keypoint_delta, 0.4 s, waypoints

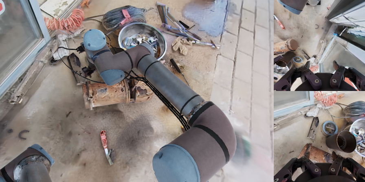R -66 775 515, -1 97 23, 78 -14 61, 87. L -447 585 349, -2 88 47, -100 -1 -1, 88. Camera 999, 15 87 47, 99 -17 0

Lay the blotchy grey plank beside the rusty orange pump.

R371616626483493469519521431
